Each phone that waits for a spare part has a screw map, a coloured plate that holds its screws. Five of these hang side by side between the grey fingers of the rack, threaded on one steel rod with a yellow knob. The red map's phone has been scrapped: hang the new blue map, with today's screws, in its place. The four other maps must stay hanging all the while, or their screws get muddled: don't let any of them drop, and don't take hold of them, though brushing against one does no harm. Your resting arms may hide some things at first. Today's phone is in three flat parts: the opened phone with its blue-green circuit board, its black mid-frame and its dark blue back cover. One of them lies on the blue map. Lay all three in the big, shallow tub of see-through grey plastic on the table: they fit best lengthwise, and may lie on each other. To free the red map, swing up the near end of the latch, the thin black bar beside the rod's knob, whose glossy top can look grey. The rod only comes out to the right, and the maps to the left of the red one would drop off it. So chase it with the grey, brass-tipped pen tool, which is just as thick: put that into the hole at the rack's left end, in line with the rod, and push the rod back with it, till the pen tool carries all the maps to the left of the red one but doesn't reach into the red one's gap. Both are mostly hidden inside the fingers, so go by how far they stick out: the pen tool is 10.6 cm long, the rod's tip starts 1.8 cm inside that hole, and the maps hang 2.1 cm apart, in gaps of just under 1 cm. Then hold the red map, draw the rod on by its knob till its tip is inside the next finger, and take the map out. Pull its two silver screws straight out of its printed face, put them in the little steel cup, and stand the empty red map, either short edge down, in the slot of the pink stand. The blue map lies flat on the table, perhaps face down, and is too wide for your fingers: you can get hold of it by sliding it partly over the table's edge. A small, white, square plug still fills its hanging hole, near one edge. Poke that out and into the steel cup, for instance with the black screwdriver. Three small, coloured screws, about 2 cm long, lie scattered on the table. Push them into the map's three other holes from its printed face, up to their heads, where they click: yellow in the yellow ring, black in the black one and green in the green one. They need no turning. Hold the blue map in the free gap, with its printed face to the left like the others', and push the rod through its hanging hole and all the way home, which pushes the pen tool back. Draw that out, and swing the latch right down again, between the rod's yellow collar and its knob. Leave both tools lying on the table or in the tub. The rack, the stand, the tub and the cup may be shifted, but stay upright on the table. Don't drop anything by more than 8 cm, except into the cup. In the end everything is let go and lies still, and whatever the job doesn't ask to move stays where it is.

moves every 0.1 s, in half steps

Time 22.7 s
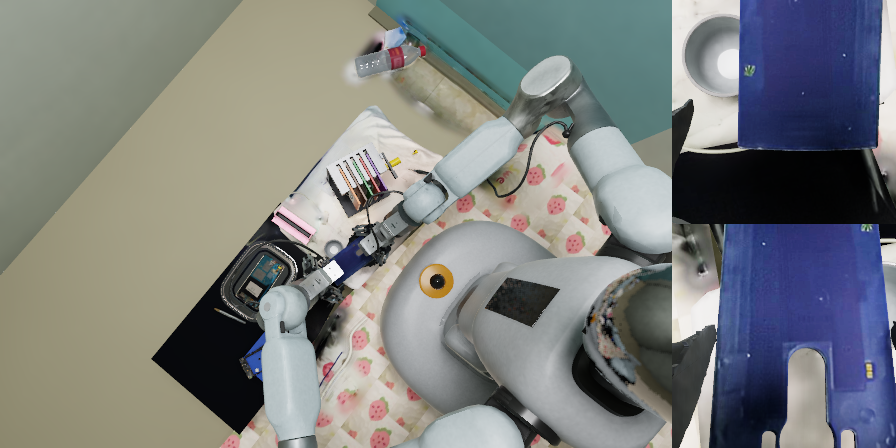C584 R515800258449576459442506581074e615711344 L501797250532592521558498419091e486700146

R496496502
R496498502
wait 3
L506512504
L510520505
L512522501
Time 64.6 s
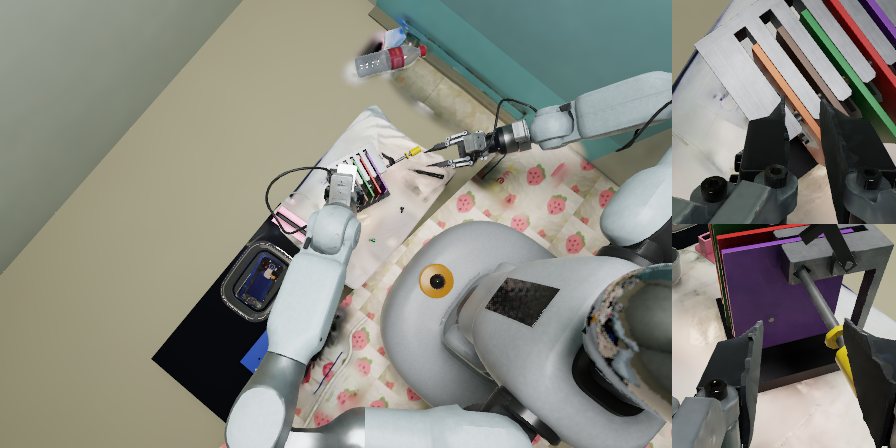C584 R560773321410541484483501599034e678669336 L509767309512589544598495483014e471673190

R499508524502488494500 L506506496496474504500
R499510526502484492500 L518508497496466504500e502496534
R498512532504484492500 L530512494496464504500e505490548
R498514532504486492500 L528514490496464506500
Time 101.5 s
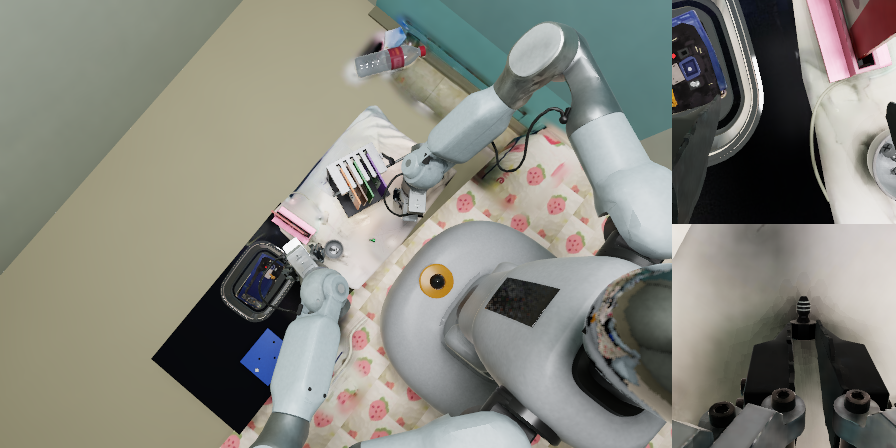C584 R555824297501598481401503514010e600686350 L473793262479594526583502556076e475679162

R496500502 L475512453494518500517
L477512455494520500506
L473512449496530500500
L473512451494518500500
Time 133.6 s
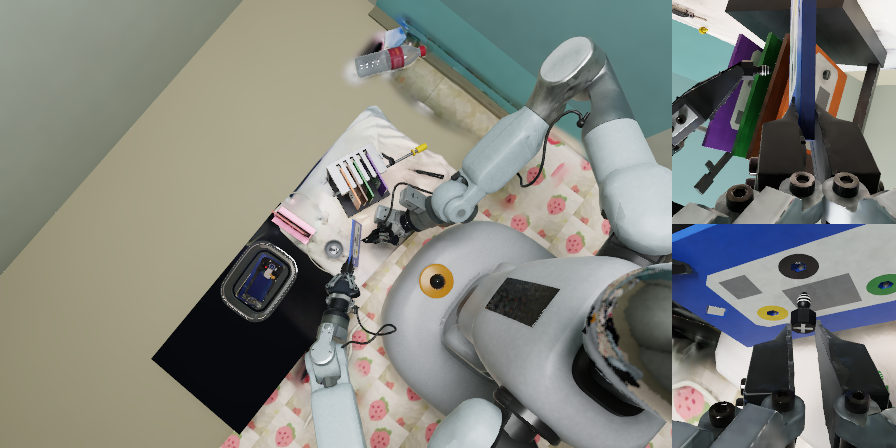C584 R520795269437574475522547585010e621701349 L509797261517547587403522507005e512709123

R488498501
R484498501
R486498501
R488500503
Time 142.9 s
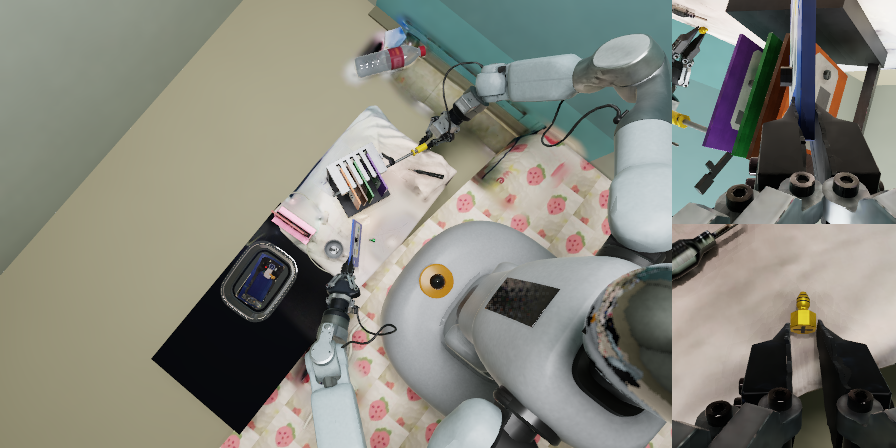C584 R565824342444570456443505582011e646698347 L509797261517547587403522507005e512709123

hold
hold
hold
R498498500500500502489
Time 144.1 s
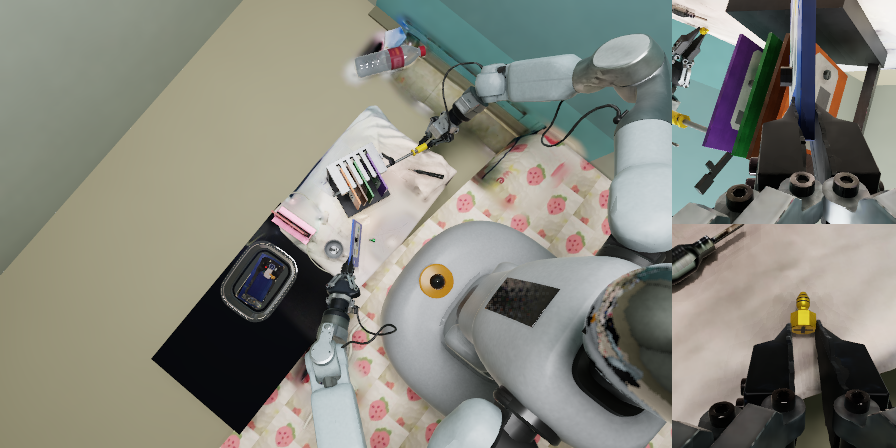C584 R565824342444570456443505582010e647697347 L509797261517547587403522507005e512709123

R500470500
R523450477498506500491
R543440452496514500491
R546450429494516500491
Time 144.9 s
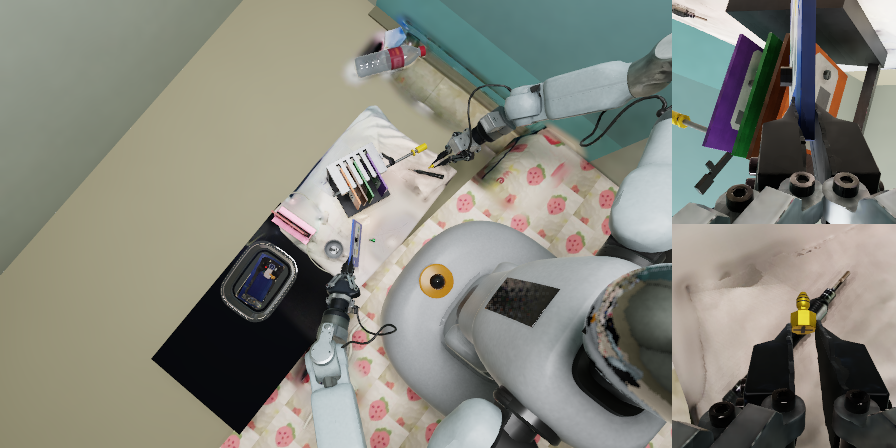C584 R573810325438571466460509591010e665682343 L509797261517547587403522507005e512709123

R475478415494514496491
R473482417496514496491
R468486420496514494491
R464486420494512494491e500518496
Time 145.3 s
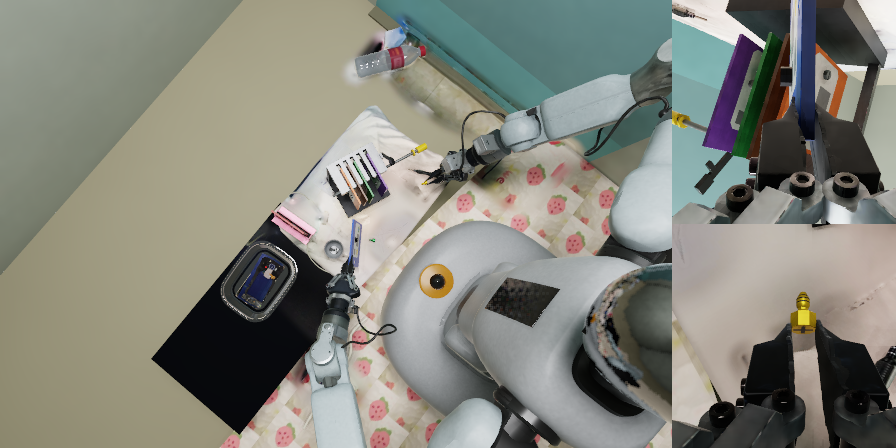C584 R567807311437573472471512595010e666682343 L509797261517547587403522507005e512709123

R477488445494506498491e504516496
R473490451496508498491
R467494450500514494491
R456486424496512494491
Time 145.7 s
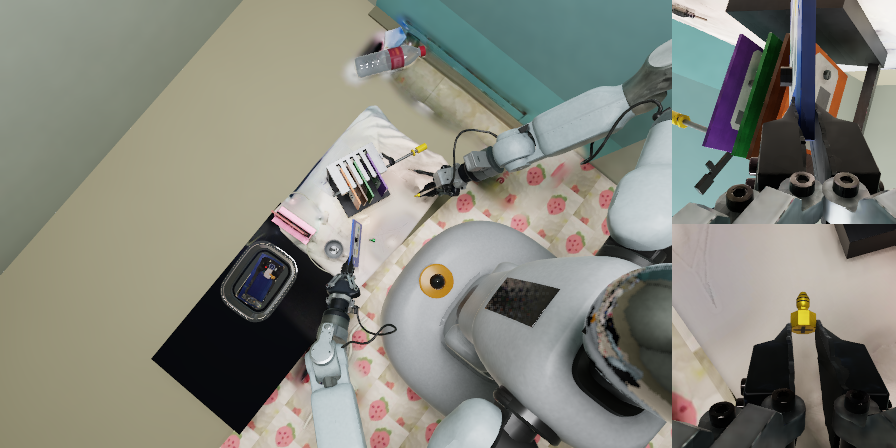C584 R561806301438575476480514597010e665687343 L509797261517547587403522507005e512709123

R454486424496512494491
R450488431496512494491
R450488429496510494491
R469490454498506498491
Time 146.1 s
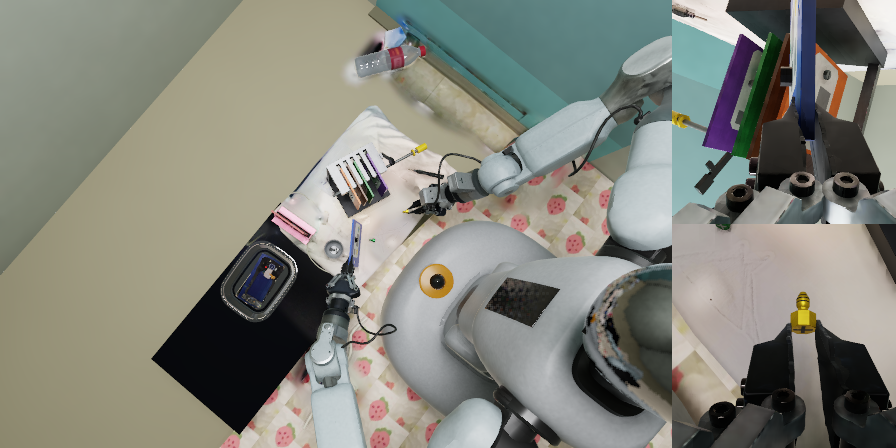C584 R552805289440577480489516598010e658695344 L509797261517547587403522507005e512709123

R468492456498506498491e480540495
R461498454500512492491
R444490435496512494491
R465490454496504498491
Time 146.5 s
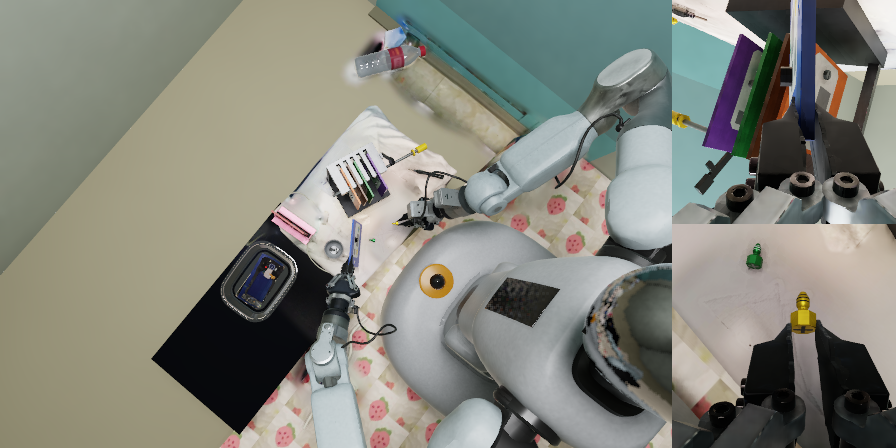C584 R544804281442580484496517598010e651705342 L509797261517547587403522507005e512709123

R468494460498506496491
R462498456500512492491
R444492435498512494491
R468494460498506498491
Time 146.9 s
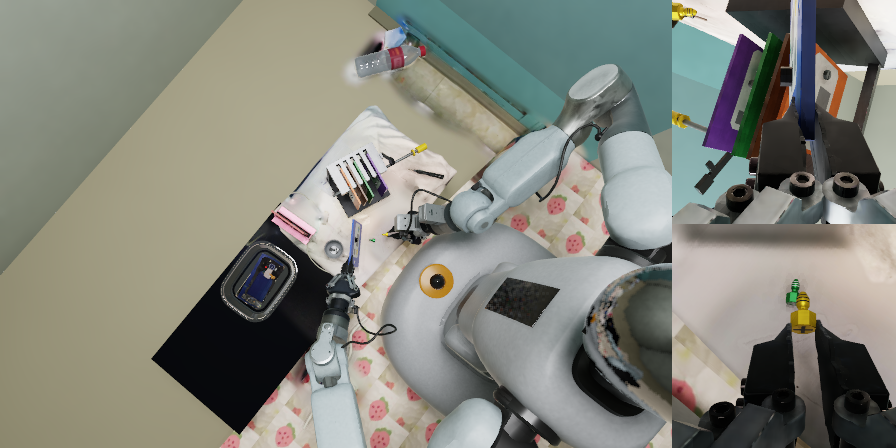C584 R536804272444582488504517598010e641715340 L509797261517547587403522507005e512709123

R468496462498506498491
R464500462500510494491
R457494448498508494491
R466498464500508496491
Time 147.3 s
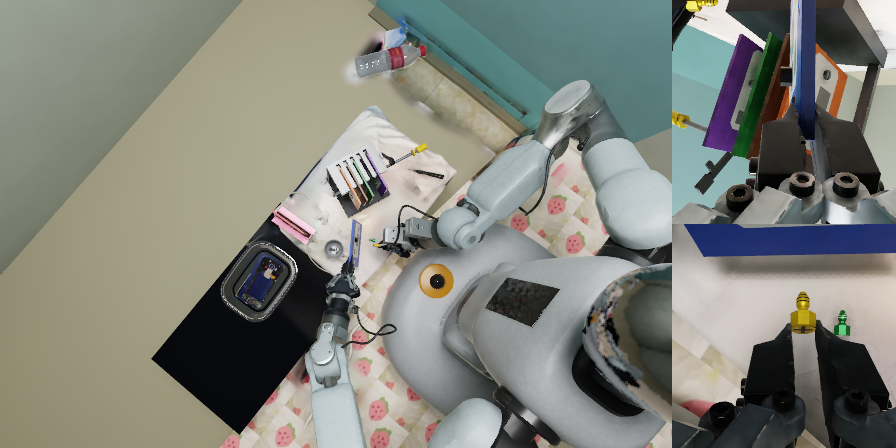C584 R529803265447584491511518598010e632723335 L509797261517547587403522507005e512709123

R471502478500506496491
R475504483
R476502493
R480502495500504500491
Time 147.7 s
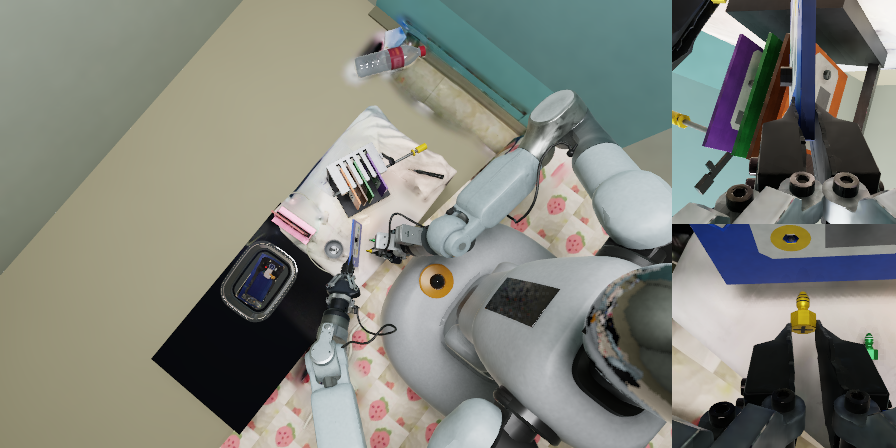C584 R524804261448585492513518598010e626727332 L509797261517547587403522507005e512709123

R484502495e468500502
R486502493e468496504
R486502497502500498491
R486504495
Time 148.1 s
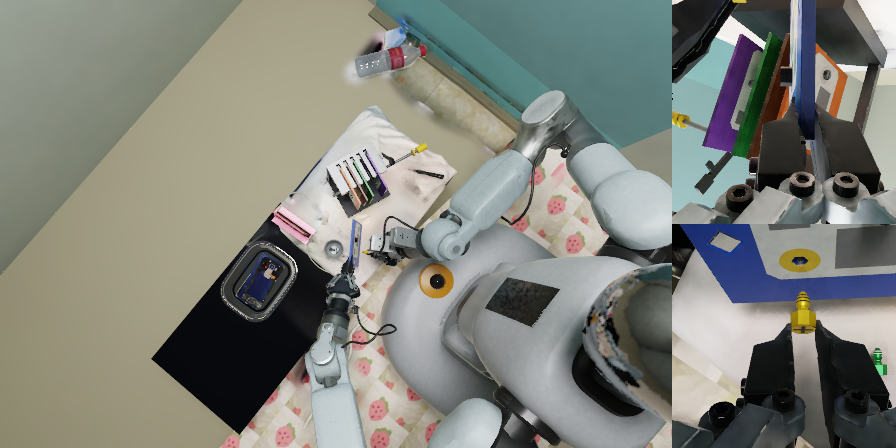C584 R521804260448585493515518597010e622728332 L509797261517547587403522507005e512709123

R488502495
R494500500
hold
Re492494504
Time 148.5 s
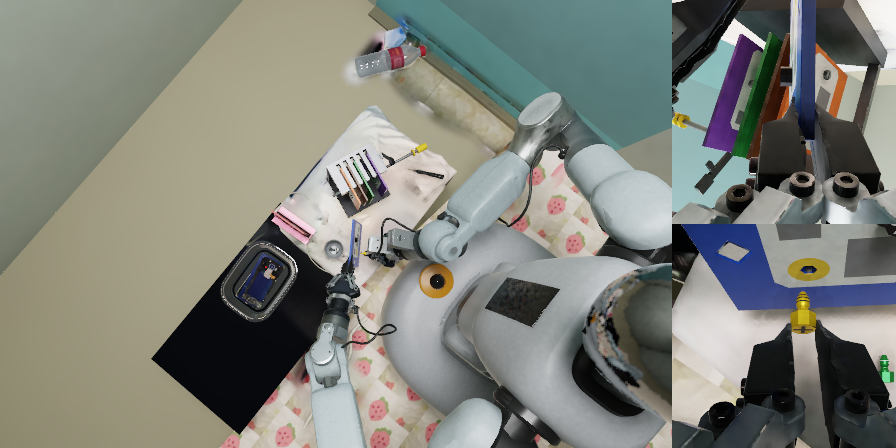C584 R520804259448585493515518597010e620728332 L509797261517547587403522507005e512709123

Re492494504
hold
hold
hold
R494500502
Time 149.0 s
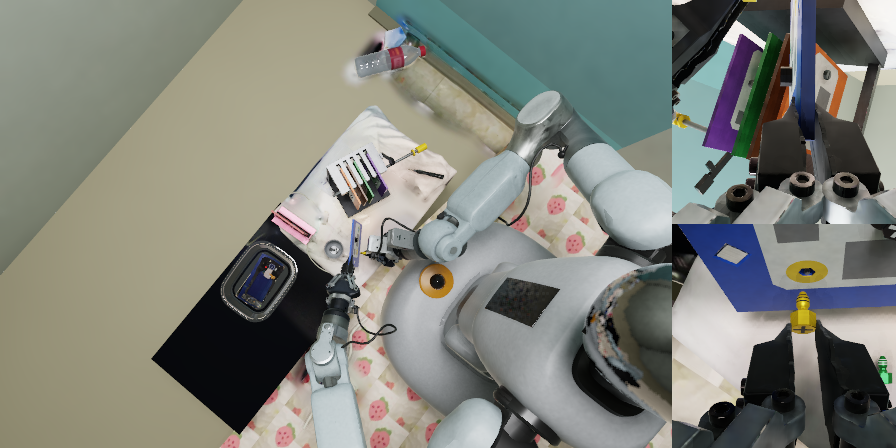C584 R520804260448585493515517597010e620728332 L509797261517547587403522507005e512709123

R488498505502502500491
R490498505
R490498501
R490502503e484492507
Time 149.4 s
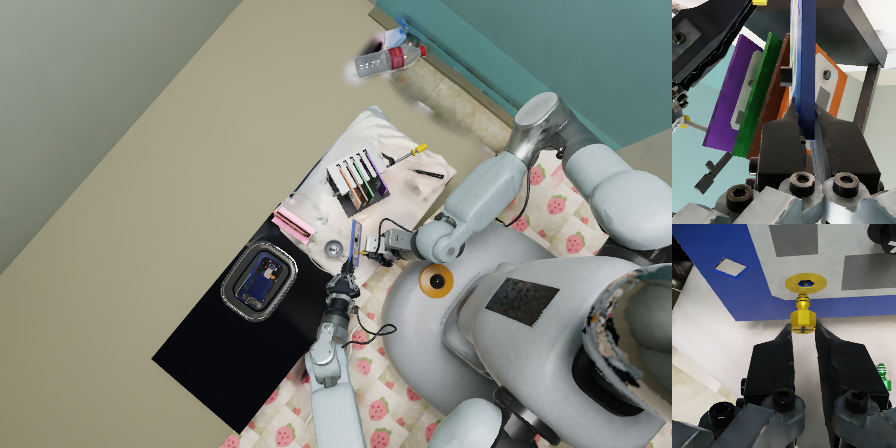C584 R519804260448585494516517597010e618728332 L509797261517547587403522507005e512709123

R486502503e480490507
R488502503
R490504501
R490502501
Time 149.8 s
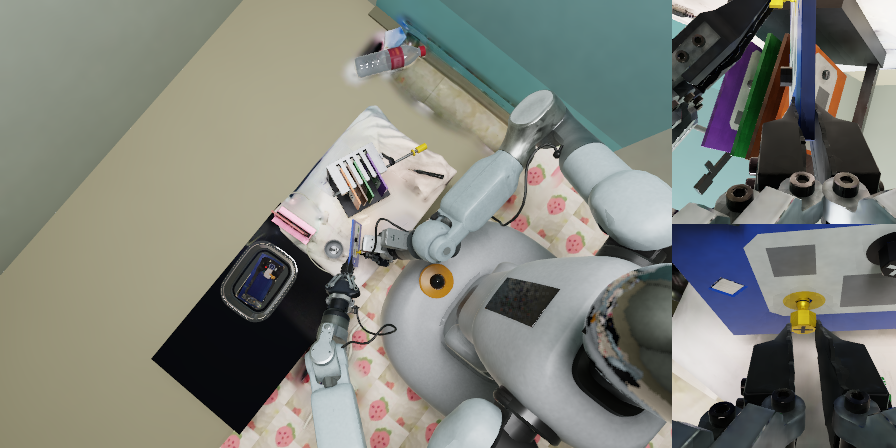C584 R517805260448585494516517597010e615727332 L509797261517547587403522507005e512709123

R488502503
R488502503
R490502501
R496500500e490494505
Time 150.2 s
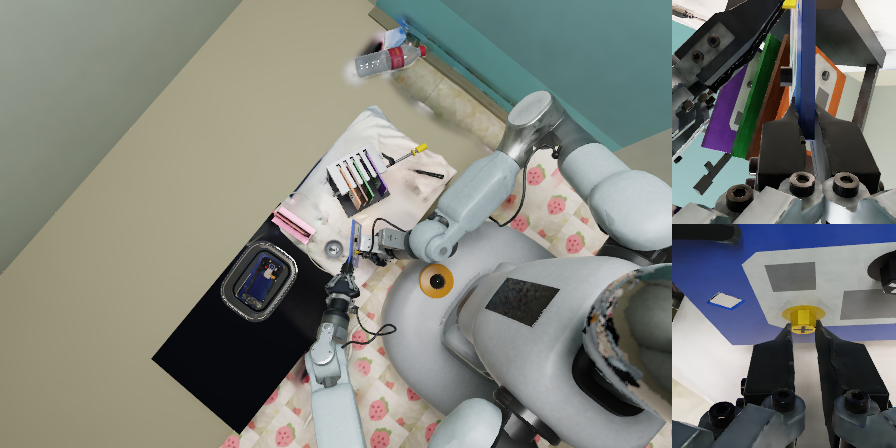C584 R515805260448585494516517597010e614727332 L509797261517547587403522507005e512709123

Re492492504
hold
hold
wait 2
R500498502500500500514
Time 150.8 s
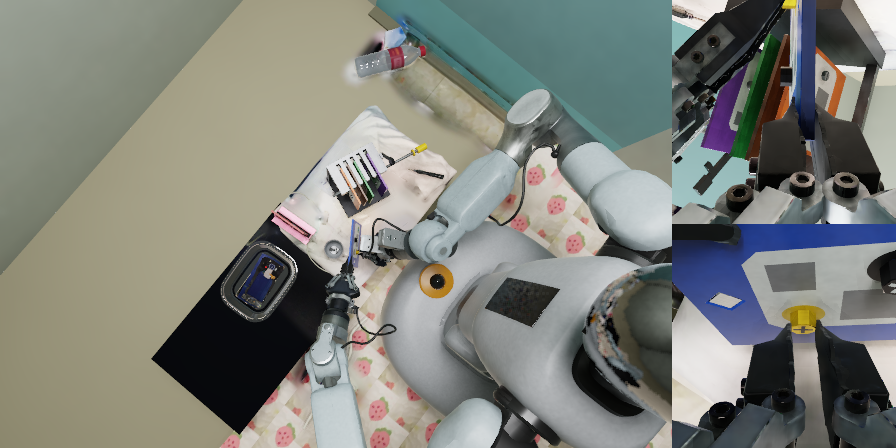C584 R515805260448585494516517597010e613726333 L509797261517547587403522507005e512709123

R502498500500500500514
R508496500500500500511
R516496499500500500505
R522492497
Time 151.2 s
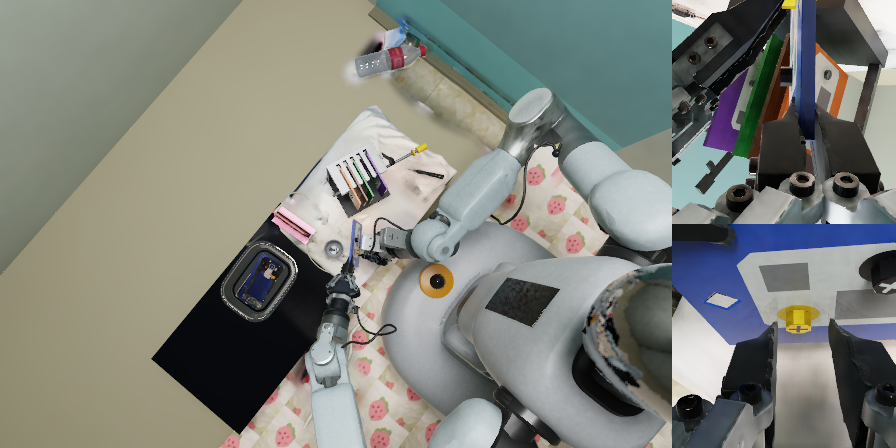C584 R516804261448585494516516597022e615726333 L510797261517547587403522507005e512709123

R526490495
R538506508504500508500
R553526521511502517500
R561534515509500510500
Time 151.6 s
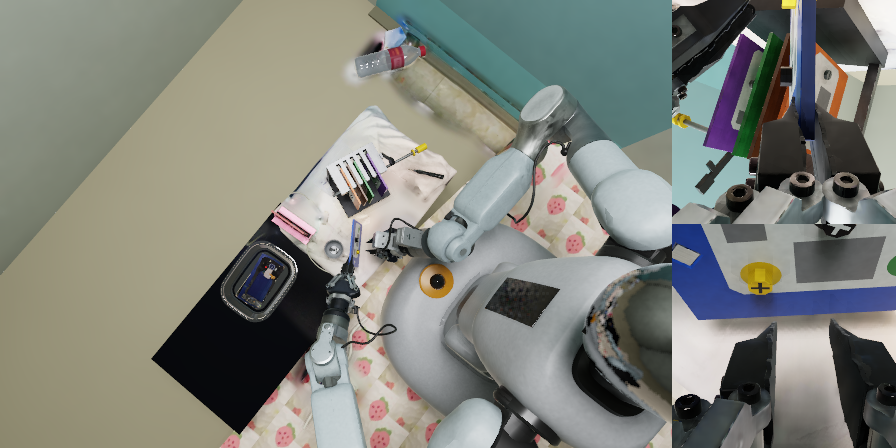C584 R523806265441581500516512598022e622725335 L510797261517547587403522507005e512709123

R553534509509500510500
R537528518511502515500
R549542515509502510500
R537534516506502506500
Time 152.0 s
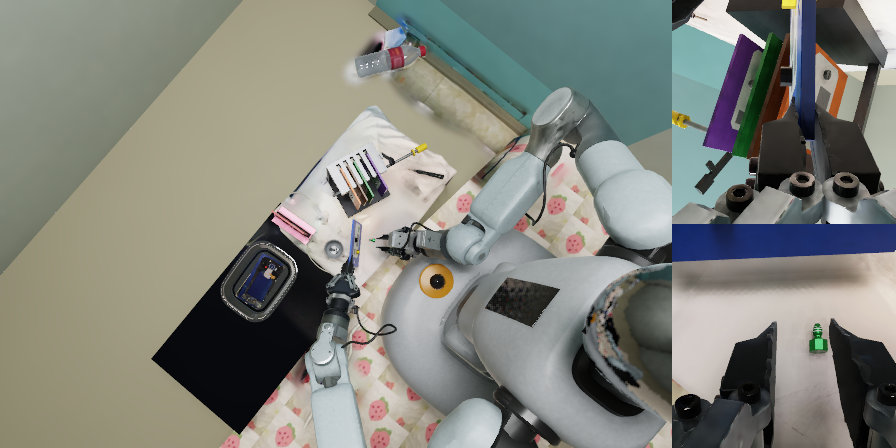C584 R530811268434574506516507598022e629725334 L509797261517547587403522507005e512709123

R523532511504500504500
R510528503
R508528504502500500500
R504520502
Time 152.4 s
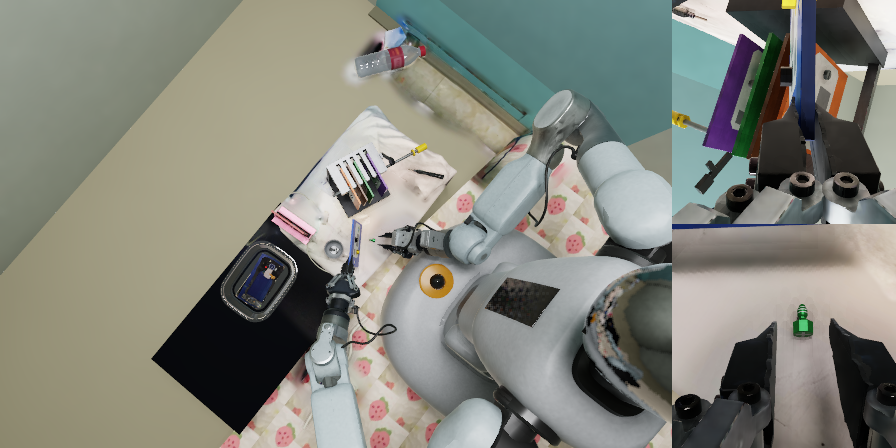C584 R531816269432573507516506598022e631726333 L509797261517547587403522507005e512709123

R506520500
R504518500502500500500e507512490
R504520500e509512487
R504518500
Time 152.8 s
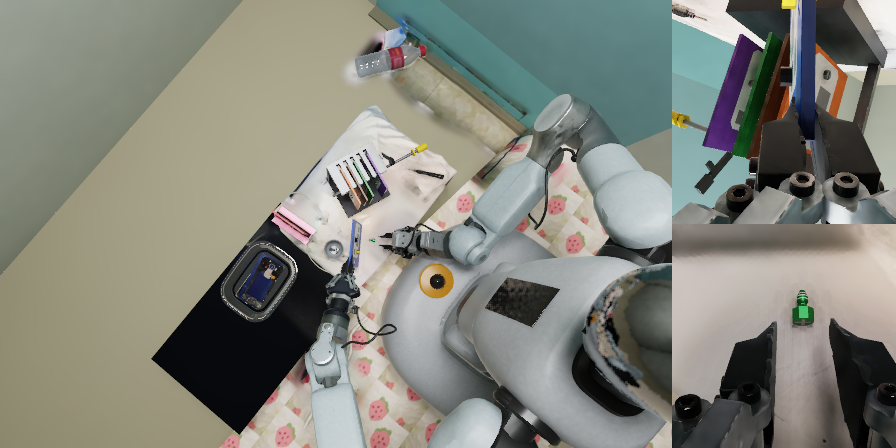C584 R532819270432573508516505599022e632728332 L509797261517547587403522507005e512709123

R500510502
hold
hold
hold
R496508500500498502500
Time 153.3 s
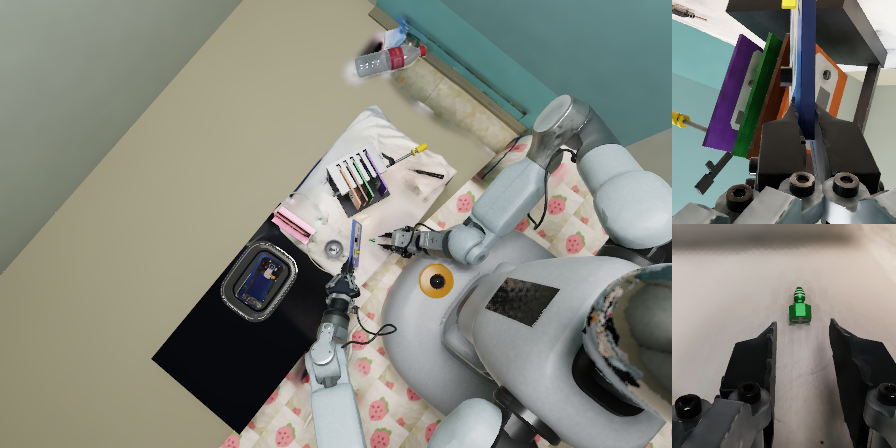C584 R531820270432573507516505599022e631728332 L509797261517547587403522507005e512709123

R492512500
R492516502
R492514500500498500500
R492514500500496500500
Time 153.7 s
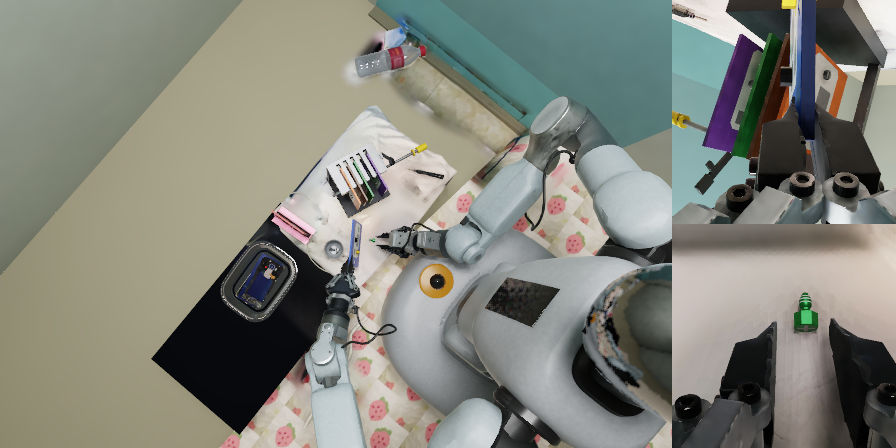C584 R530822270431572506515505599022e630729331 L509797261517547587403522507005e512709123

R492512504
R492510502
R496508500
hold
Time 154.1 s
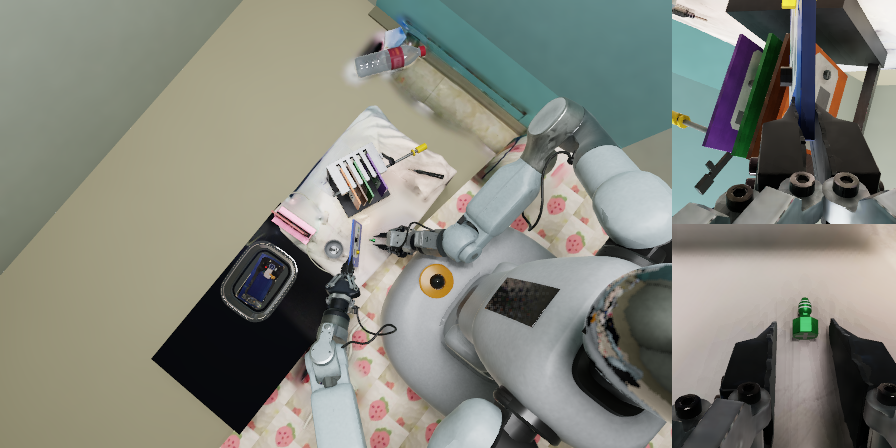C584 R528824270431572506514505599022e629729331 L509797261517547587403522507005e512709123

hold
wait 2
R500500500500498498492
R500500500500498498492
R500498502500500500488
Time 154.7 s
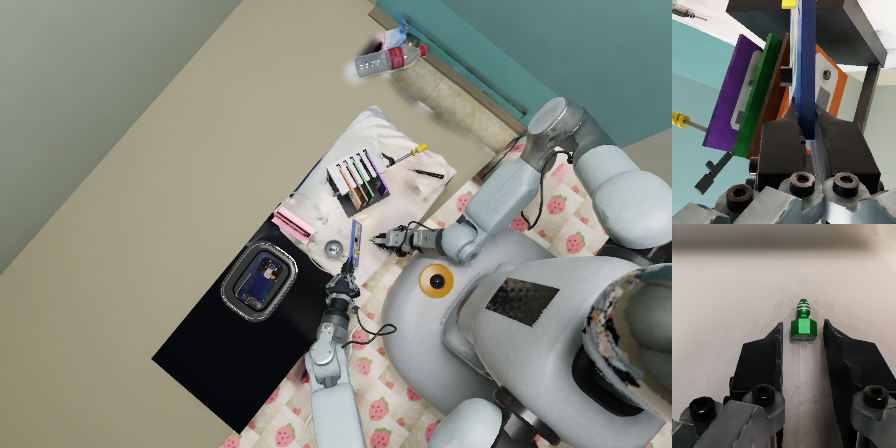C584 R528824270431572506513505599015e629729331 L509797261517547587403522507005e512709123

R502498500500500500492
R502498500500500500495
hold
hold
hold
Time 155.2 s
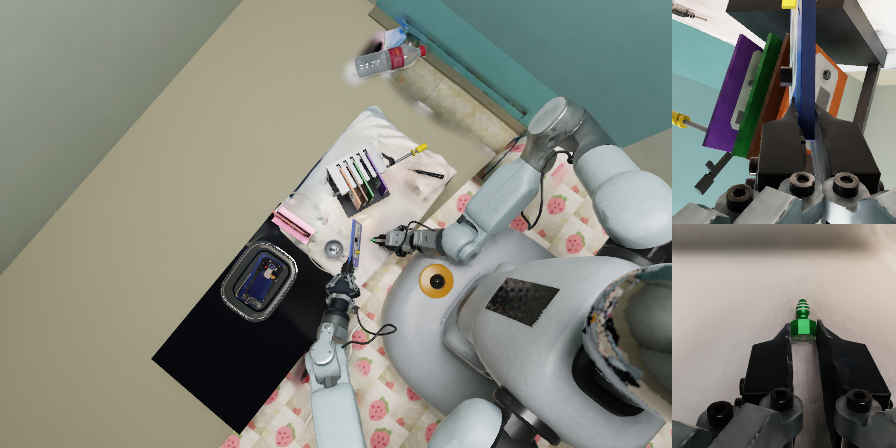C584 R528824270431572506513505599011e629729331 L509797261517547587403522507005e512709123

R502500498500500500489
R502500498500500500489
R502500498500500500491
R502500498500500500491
R502500498500500500491
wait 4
R500500500500500500514
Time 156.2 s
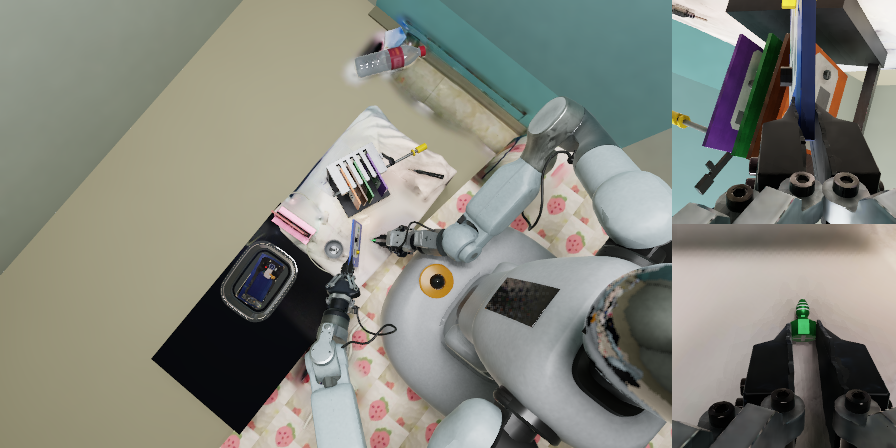C584 R528824270431572506513505599010e629729331 L509797261517547587403522507005e512709123

R500500500500500500509
R500500500500500500506
hold
R502500500
R504500500
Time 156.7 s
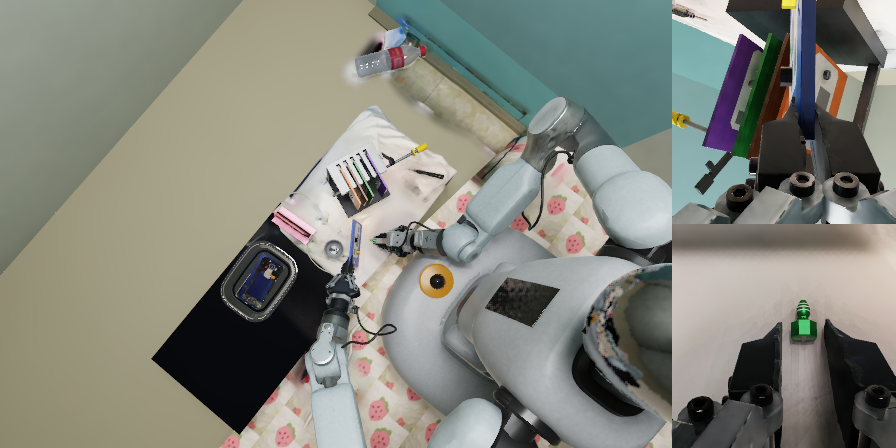C584 R529824270431572506513505599018e629729331 L509797261517547587403522507005e512709123

hold
hold
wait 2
R500500500500500500492
R500500500500500500491
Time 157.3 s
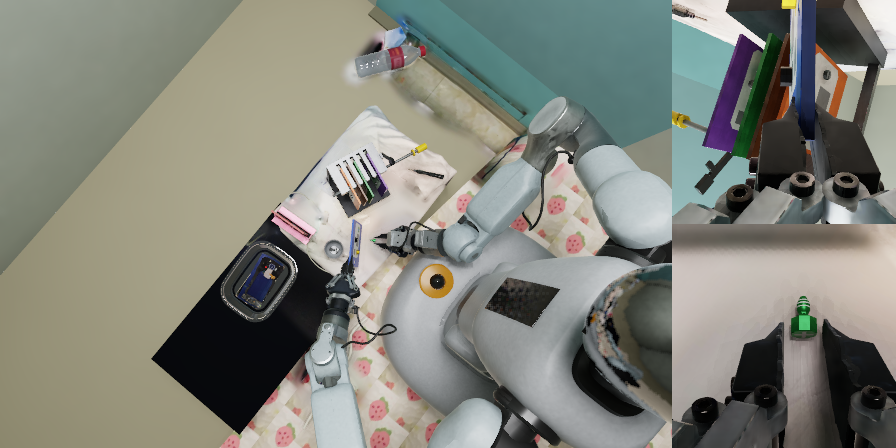C584 R529824270431572506513505599014e630729331 L509797261517547587403522507005e512709123

R500500500500500500484
R500500500500500500488
R500500500500500500491
R500500500500500500491
R500500500500500500491
hold
R500486500
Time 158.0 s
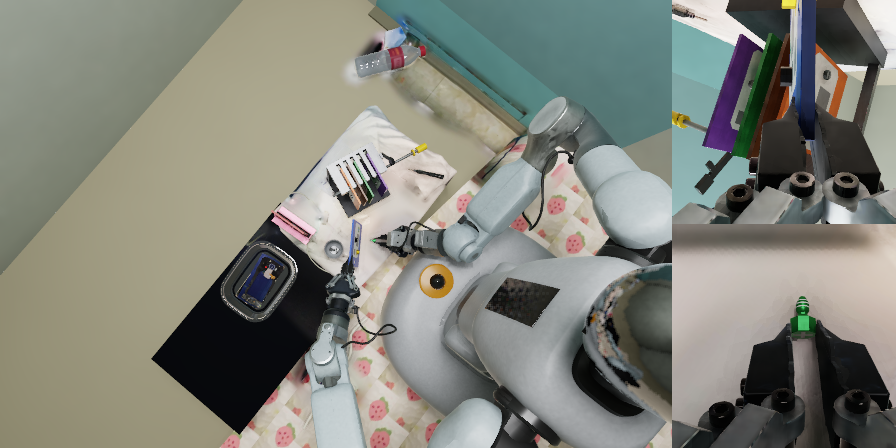C584 R529824270431572506513505599010e629729331 L509797261517547587403522507005e512709123

R500470500
R492446508501498490491
R485428519505500480491
R467412526507500478491
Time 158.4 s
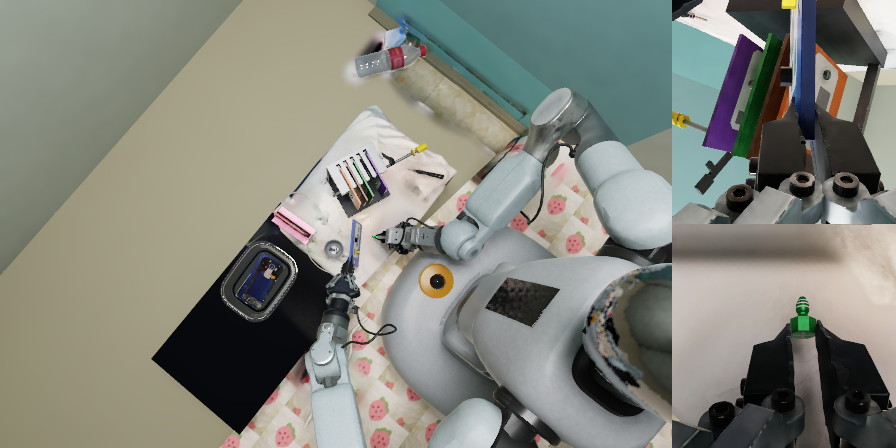C584 R530815273441580508514500599010e628725334 L509797261517547587403522507005e512709123

R467418520505498474491
R465444516503498484491e462492506
R464466510e472496504
R482490505500500496491
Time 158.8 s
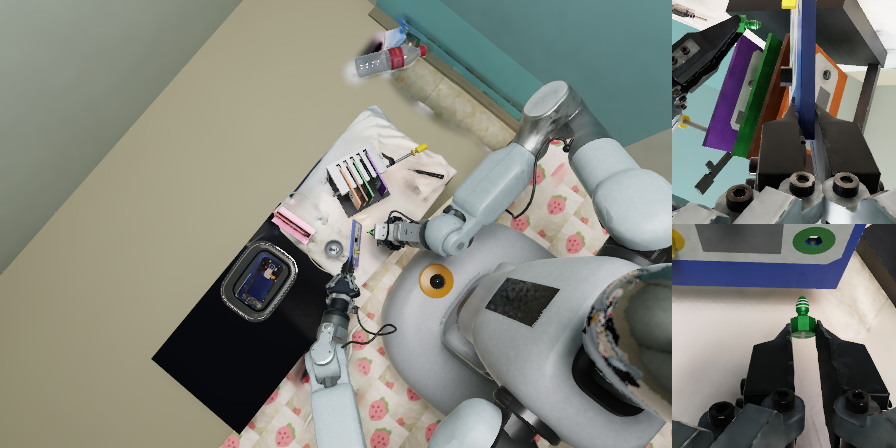C584 R525806275449586508513498599010e621723336 L509797261517547587403522507005e512709123

R482494507502500496491
R480492509502500496491
R480492509502502496491e462482510
R481492511e461478512
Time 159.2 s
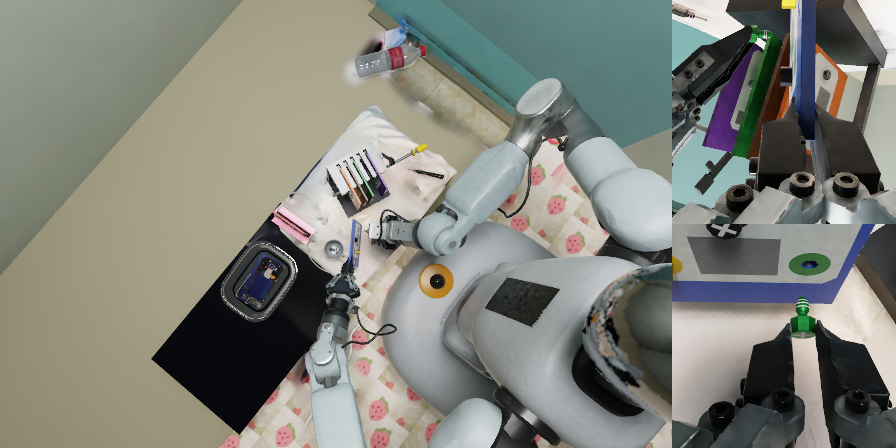C584 R522804275452587509513497599010e617722337 L509797261517547587403522507005e512709123

R486496509
R498502506
hold
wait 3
R492502502502498498491
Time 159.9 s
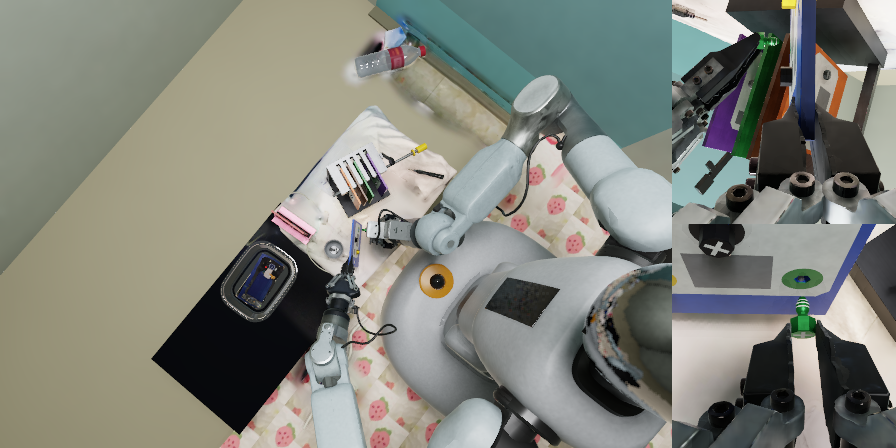C584 R521804276452587510513496599010e614720338 L509797261517547587403522507005e512709123

R486502503
R484502503
R486502503e476484507
R488500503e472480510
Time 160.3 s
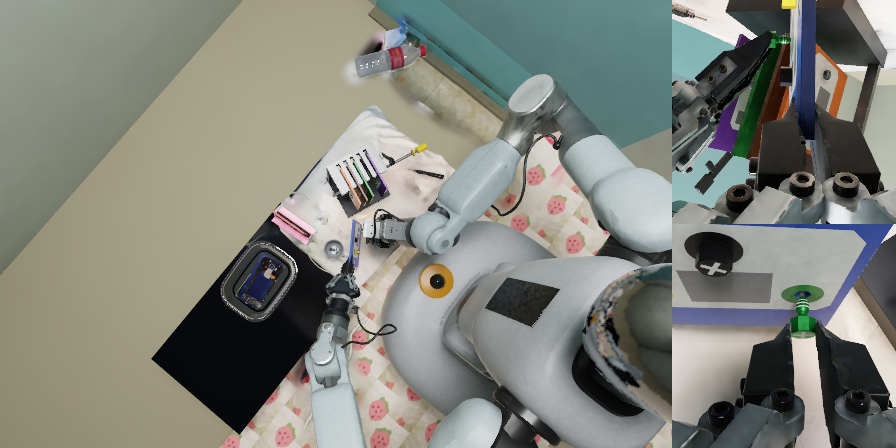C584 R519805276453588510513496599010e611719338 L509797261517547587403522507005e512709123

R486500503
R490504501
R488504503
R488502503e480488505
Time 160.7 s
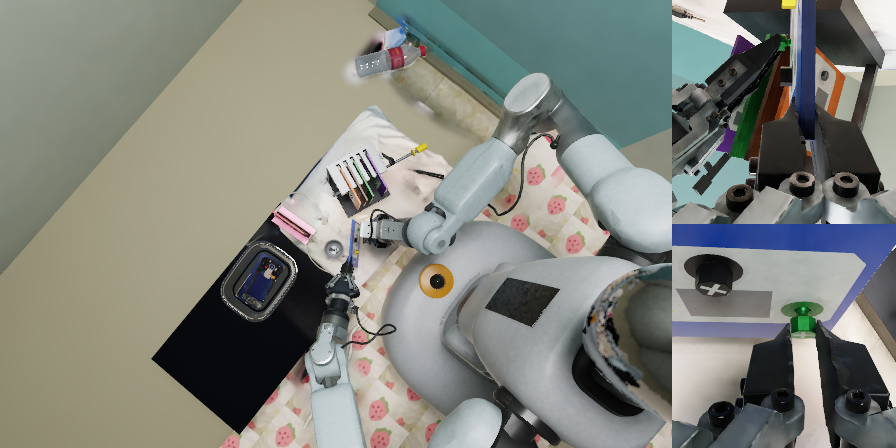C584 R517805276453588510512496599010e608718338 L509797261517547587403522507005e512709123

R488502503e478484505
R492502502
R496500502
hold
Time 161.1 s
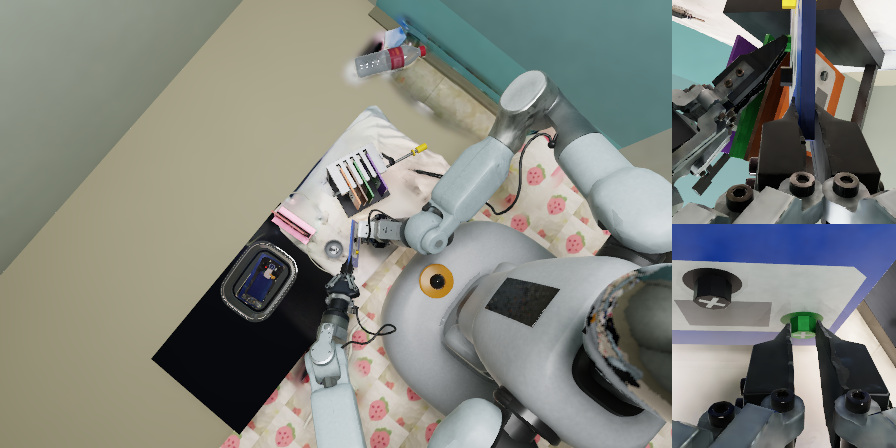C584 R516806277453588510512496599010e606716339 L509797261517547587403522507005e512709123

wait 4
R500500502500500500514
R502500502500500500513
R508498500500500500511
R514494501500500500505
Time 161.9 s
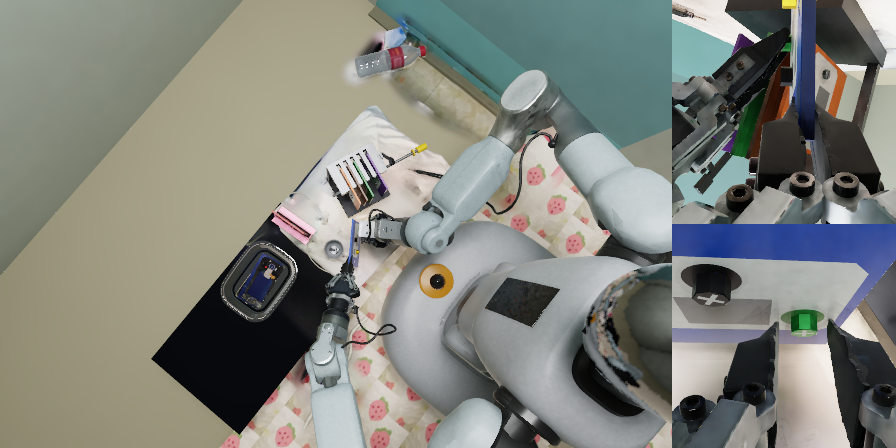C584 R516806277453588510512496599021e606716339 L509797261517547587403522507005e512709123

R512494499
R506498498e496492504 L496504498
R504500494e492492502 L476494499503496486495
R504500494 L456484502504492472495
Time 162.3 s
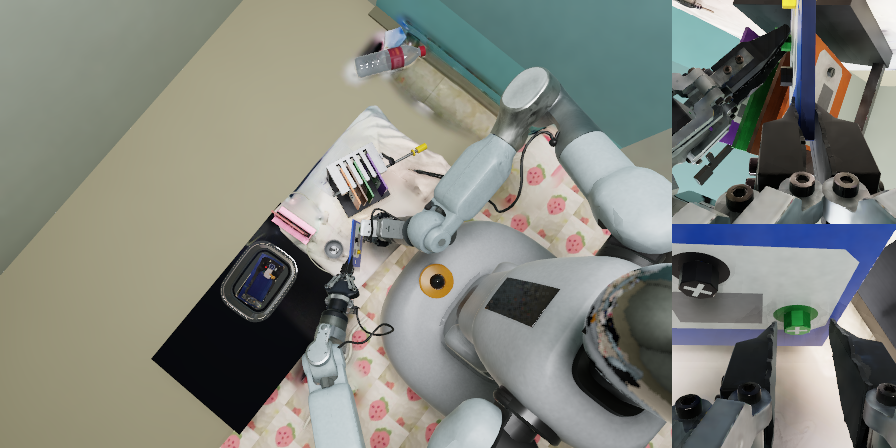C584 R517805277453588510512495599022e606715340 L509795261520544588405530507005e512710123

R502498494 L442482505504492468495
R502498494 L438486503504490468495
R510494493 L436502504504488468495
R518488491 L440514505502490468495
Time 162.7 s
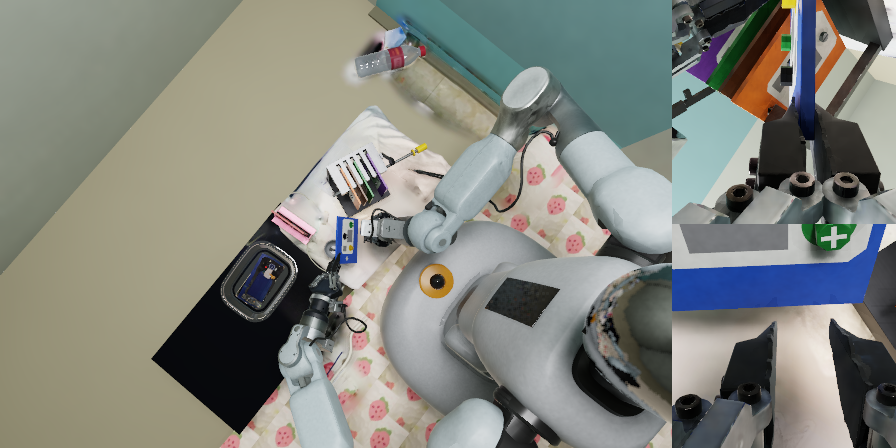C584 R518805277453588510512495599022e606715340 L501792263526534590415553504005e511714127

R505484480492510500500 L450528507502490466495
R488484467484522499500 L456538506502488466495
R468484460482526499477 L466546504502488466495
R460490464482526499477 L468544504504490466495
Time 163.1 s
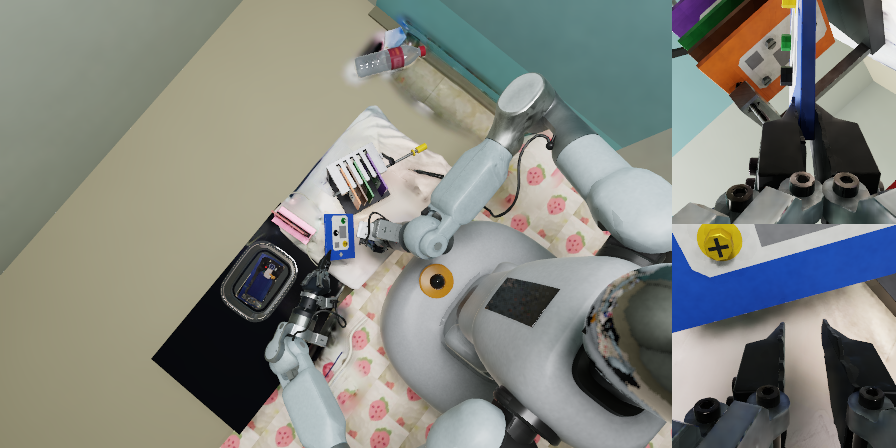C584 R514801272455589508527505596008e604718337 L496797265528523593431573502005e512724136

R456494464480528499485 L468544504504490466495
R458494466480528497500 L468546504502488466495
R475496479490516499500 L476534499499492480495
R477496483492514498500 L480530499499494484495
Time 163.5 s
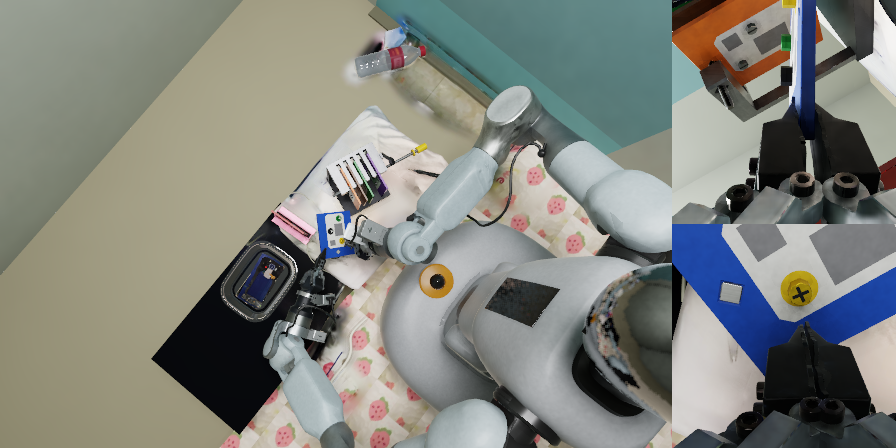C584 R507800268457590506542514590000e599722332 L493803267527515595447585501005e513731144

R479500479488518499500 L480524503501494480495
R473496477488518501500 L484528503501492480495
R489500487492510498500 L486522499499494488495
R491504488494506498500 L490512497
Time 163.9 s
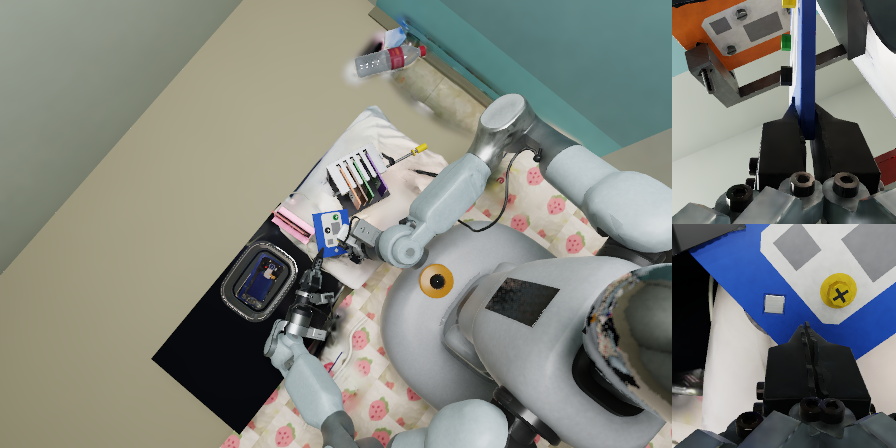C584 R502799265458591504550519584000e596725329 L491807268525511596456590501005e513735149

R489506491496506498500e486498495 L490504499
R489508487496506498500e484498495 L492502498
R487506491496506500500 L494502498
R491508490496506500500 L496502498
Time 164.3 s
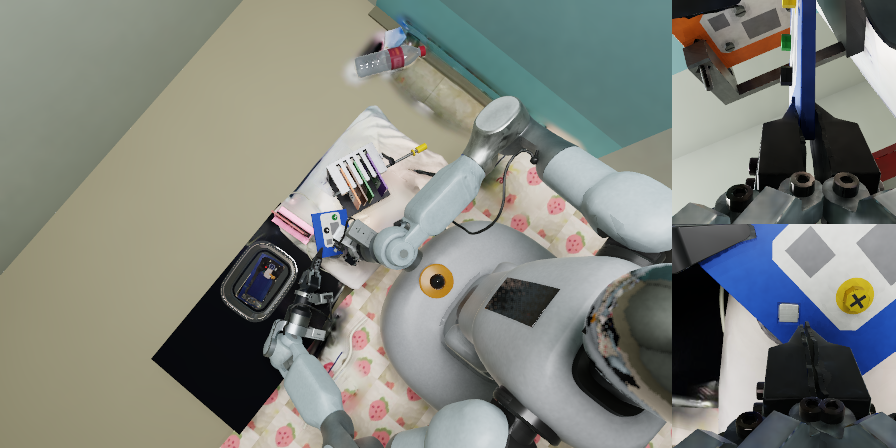C584 R500801264458591504554521582000e594725328 L491807268525511596456590501005e513735150

R491510490496506498500 L496502498
R493508490 L496502498
R498502494 L496502498
R502500496 L496502498
